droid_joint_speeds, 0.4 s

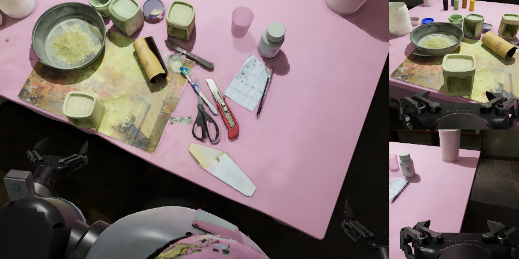R joints -118 72 69 136 25 -28 -29, 298 -331 163, 79 20 -58, 25 -97 0, 103. L joints 148 -83 -60 -137 -39 3 0, 144 413 111, 73 25 -64, 32 -95 0, 103. Camera 116 37 977, 21 10 -97, 41 -91 0

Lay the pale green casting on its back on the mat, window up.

[0.00, 0.00, 0.00, 0.00, 0.00, 0.00, 0.00, 0.00, -0.40, 0.57, -0.16, -0.03, -0.55, 0.78, -0.52, 0.00]
